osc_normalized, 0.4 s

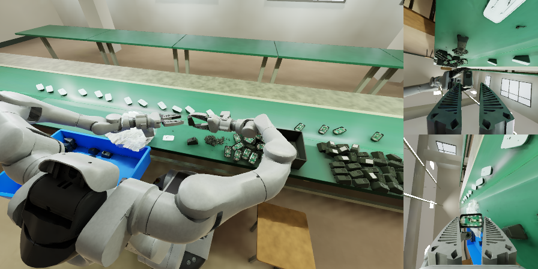R 584 -17 148, 17 95 -25, 0 -25 -97, 71. L 552 55 162, 58 -79 -17, 78 60 -14, 56. Camera -82 -273 751, 67 21 -71, 30 -95 1

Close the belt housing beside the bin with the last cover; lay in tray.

[0.000, 0.000, 0.000, 0.000, 0.000, 0.000, -0.01, -0.028, -0.019, -0.050, -0.025, -0.019, -0.080, 0.06]
